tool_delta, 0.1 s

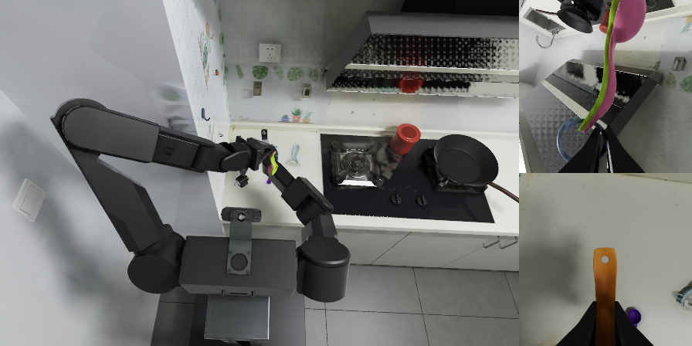R 37 1175 793, -5 83 56, 99 0 10, 15. L 40 740 520, 79 39 47, -60 34 73, 6. Camera 1271, 1 86 51, 100 -1 0

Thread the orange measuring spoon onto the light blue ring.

R541530464505515486494 L500500500500500500494
